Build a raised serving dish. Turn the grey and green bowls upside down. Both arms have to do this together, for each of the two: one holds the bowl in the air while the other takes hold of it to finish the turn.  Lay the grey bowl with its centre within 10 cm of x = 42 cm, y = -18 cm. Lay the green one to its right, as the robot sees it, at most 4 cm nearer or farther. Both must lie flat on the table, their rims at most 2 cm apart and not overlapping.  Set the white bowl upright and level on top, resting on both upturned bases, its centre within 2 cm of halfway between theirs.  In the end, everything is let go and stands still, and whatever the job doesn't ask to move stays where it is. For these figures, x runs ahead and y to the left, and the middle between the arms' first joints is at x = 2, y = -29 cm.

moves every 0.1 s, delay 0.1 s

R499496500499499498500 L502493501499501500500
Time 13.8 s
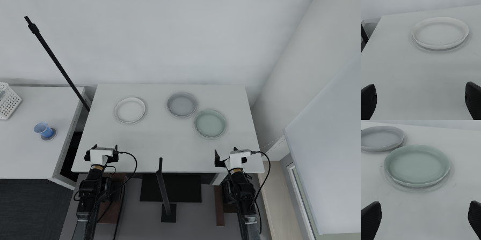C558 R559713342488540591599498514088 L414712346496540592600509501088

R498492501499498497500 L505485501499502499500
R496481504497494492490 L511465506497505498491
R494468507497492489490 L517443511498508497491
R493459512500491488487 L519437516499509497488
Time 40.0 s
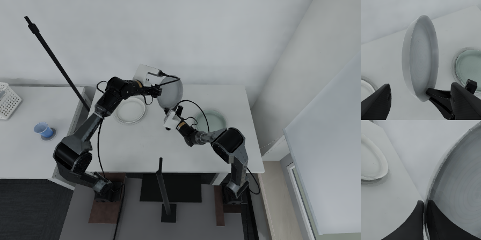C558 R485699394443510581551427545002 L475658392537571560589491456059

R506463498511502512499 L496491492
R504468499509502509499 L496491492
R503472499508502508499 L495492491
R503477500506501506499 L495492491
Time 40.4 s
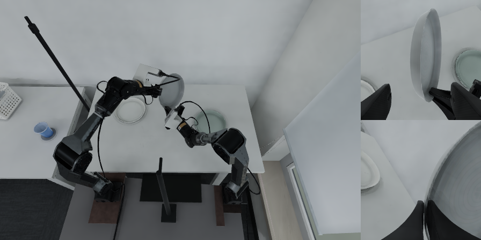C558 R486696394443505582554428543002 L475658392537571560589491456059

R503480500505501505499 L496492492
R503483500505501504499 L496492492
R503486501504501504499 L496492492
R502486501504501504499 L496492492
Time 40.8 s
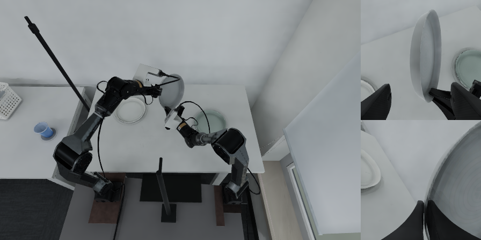C558 R486697393443507582554428543002 L475658392537571560589491456059

R502485501504501504499 L496492492
R502484501504501504499 L496493493
R503483501505501504499 L497495495
R503481501506501505499 L498498497
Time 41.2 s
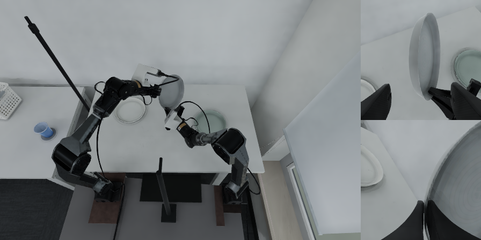C558 R486698393443509582553428545002 L474656390538570561589491455059

R503480501506501505499 L499500498
R503480502506501505499
R502480502506501505499
R502480502506501505499
R502480502506501505499
R502480501506501505499
R503480502506501505499
R502481501506501505499
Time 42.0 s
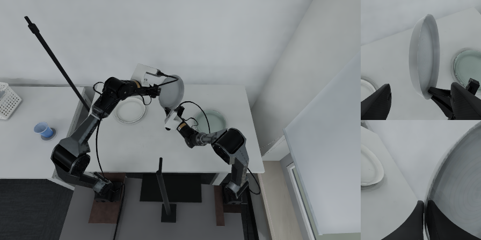C558 R486698393443509582553428545002 L474656390538570561589491455059

R502481501506501505499
R502481501506501505499
R502482501505501505499
R502483501505501504499
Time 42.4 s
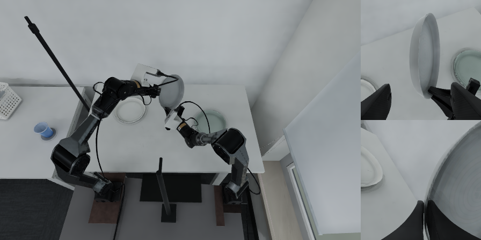C558 R486698393443508582553428544002 L474656390538570561589491455059

R502483501505501504499
R502483501505501504499
R502483501505501504499
R502483501505501504499
R502485501504501504499
R502489501503501503499
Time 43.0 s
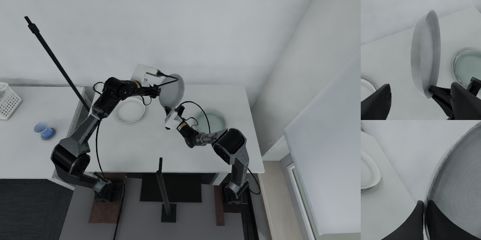C558 R486696393443505582555428542002 L474656390538570561589491455059

R501494501
R501497501
R500497501
R500497501
R500497500
R500497500
R500497501
R500497500
R500497500
R500497500
R500497500
R500498500
R500498500
hold
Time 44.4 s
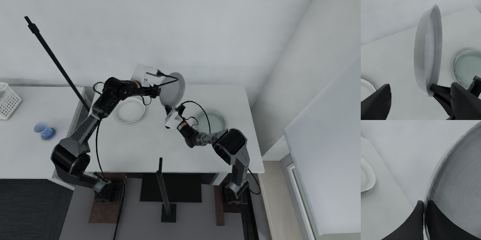C558 R486694394444503583556428541002 L474656390538570561589491455059

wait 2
L503505506
L506511512498501499500
L511519521
L515527529498501499500
L517528532
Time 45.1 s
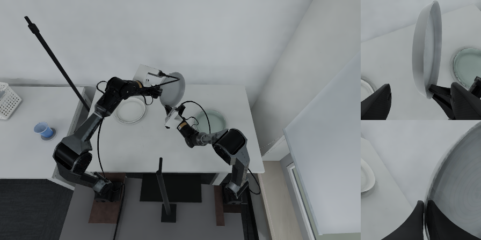C558 R486694394444502583556428540002 L477661393538572558589490455059

L516527531
L514523527
L512519523
L509513517
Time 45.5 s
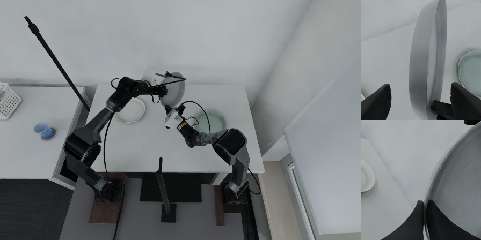C558 R486694394444502583556428540002 L481670400538573557589489455059

L506507513
L503502508501500498482
L501498505501500498482
L501496504502500499491
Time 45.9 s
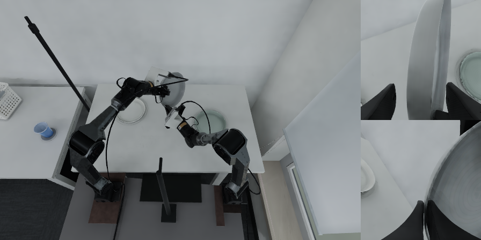C558 R486694394444502583556428540002 L483674403538573557589489455042

L500496504
L500496504
L499496505
L499496505502500499460
L499496504502500499460
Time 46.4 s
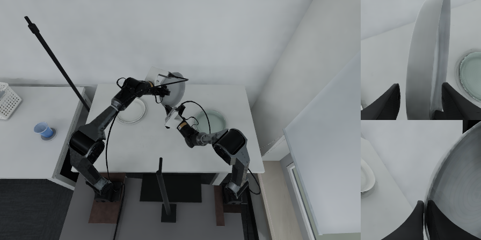C558 R486694394444502583556428540002 L483674403538573557589489455025

L499496504502500499476
L501496504502500499488
L501496504502500499488
L501496503502500499488
L501496503
L501496503
R499500500500500500527 L501496503
R499500500500500500527 L501496503
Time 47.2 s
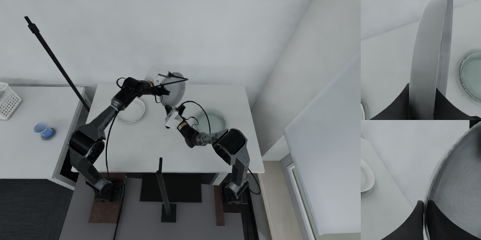C558 R486693394444502583557428540010 L483674403538573557589489455013

R499501500500500500518 L501496503
R499505500 L501493503502501498490
R500507500 L501491503503501498490
R499507500 L501491503503500498490
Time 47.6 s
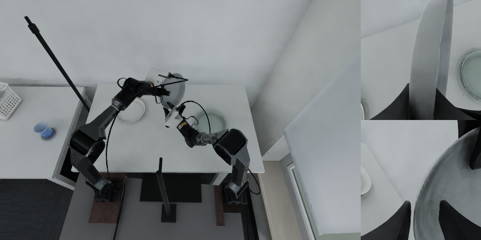C558 R486691394444499583558428538028 L483675403537574556589489455013

R499508500497499498500 L500491503503500498490
R505508493497499498500 L500491503503500498490
R510509485497499498500 L500491503503500498490
R519513478496500496500 L500491503503500498490
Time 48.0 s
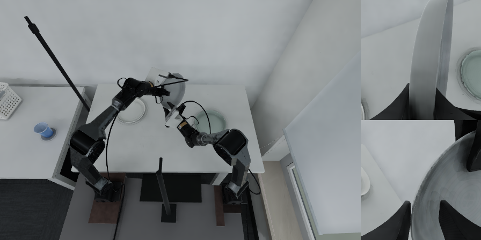C558 R488691392444499583558428538028 L483675403537574556589489455013

R526514474496500494500 L500491504503500498490
R530518483494501488500 L500491504503500498490
R531523493492502483500 L500491503503500498490
R533529503489502478500 L501493503504502499490
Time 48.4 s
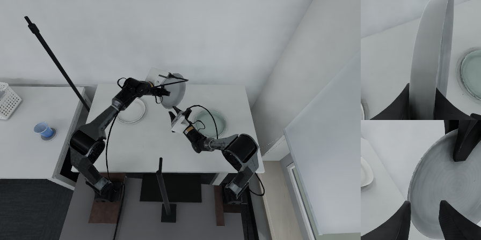C558 R496690386445503583554425539028 L483675403537574556589489455013

R534535506487502475500 L502495504506503500490
R537537505486502474500 L503501504510507504490
R539538502486502473500 L503505504513510506490
R543538499485503473500 L504506503516513508490
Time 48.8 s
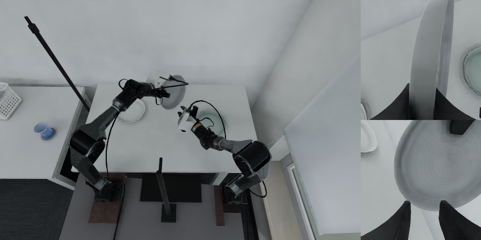C558 R508694388450523584536418544028 L483680404537573557586496449013

R545538497485503473500 L505504502519515509490
R532533496487502481500 L504495502515511506490
R532532494487502482500 L504494501515510505490
R537531493486503481500 L503496500516511506490
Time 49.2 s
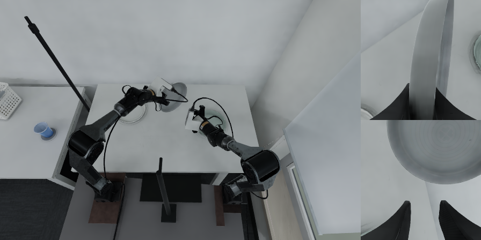C558 R518698388458538582521416549028 L483685404538571560578510438013

R533530493487503483500 L503495500514509505490
R535530491486504483500 L503496500515510506490
R539529489486504482500 L503496499516510506490
R536528490486504484500 L503494500515509505490
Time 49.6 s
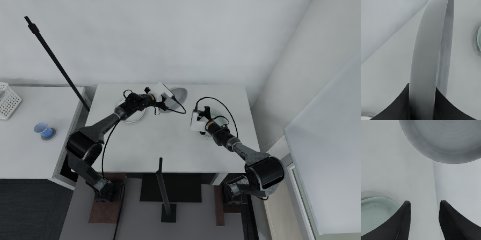C558 R528701386467549581509417555028 L483689403539568562569523432013

R537531486484504484500 L503495499515509505490
R540533483483504483500 L502496498516510506490
R537532483483504484500 L501494499515509505490
R535533481482504485500 L501496497516510507490
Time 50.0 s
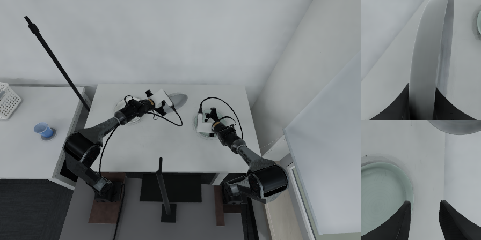C558 R541704382480561577497421561028 L483694401540564566556540427013

R535534479480505486500 L501497496518510508490
R530532480482504488500 L500499494520511509490
R524529483484503490500 L499500493521512510490
R515526487486502493500 L498500492521512511490
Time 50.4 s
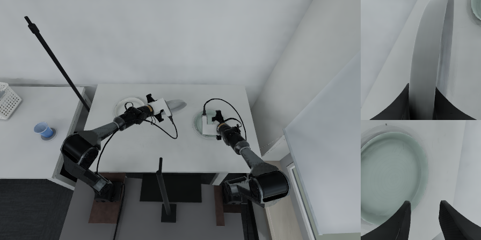C558 R548706379488568572493427568028 L481698398541560569543554427013

R510525489488502495500 L498499491521512511490
R506518493492501497500 L497498490522512511490
R504512497495501498500 L496498489521511511490
R504513497495501499500 L495497488521510510490
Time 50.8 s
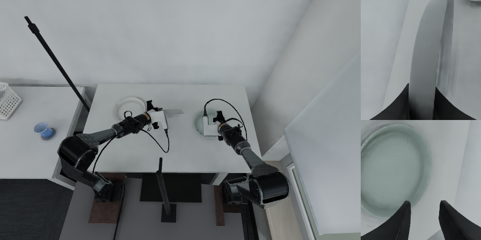C558 R549706379489568572490427568028 L479704392544553573519573435013

R504517496493501499500 L495497488521510511490
R504520495492502498500 L494496487521509511490
R504522494491502498500 L494496488520508510490
R504522493490502498500 L496493493516506506490
